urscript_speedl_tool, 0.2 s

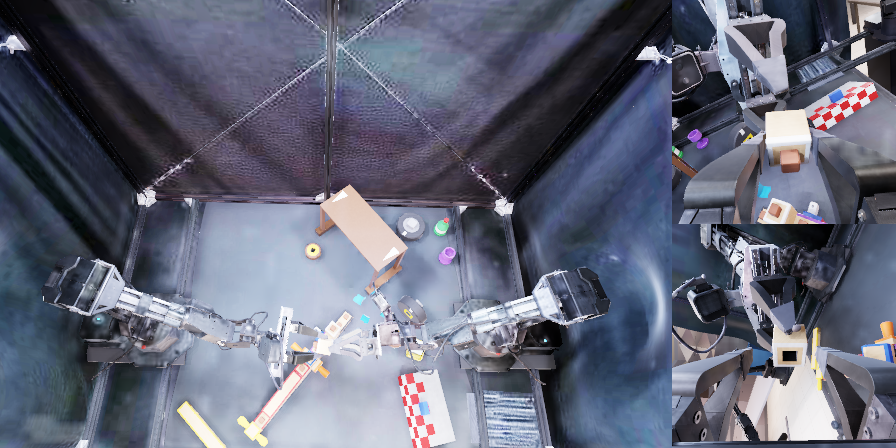R 31 997 157, -98 16 -6, 14 94 32, 57. L 1 1004 156, 98 16 -10, -15 34 -93, 31. Camera 1245, 3 91 42, 100 -3 0

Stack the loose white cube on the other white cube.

speedl(in_tool([-0.042, 0.027, -0.126, -0.32, -0.34, -0.08]), a=5) # right
rq_move(14) # right
speedl(in_tool([-0.002, 0.000, -0.001, 0.00, 0.00, 0.00]), a=5) # left
rq_move(183) # left
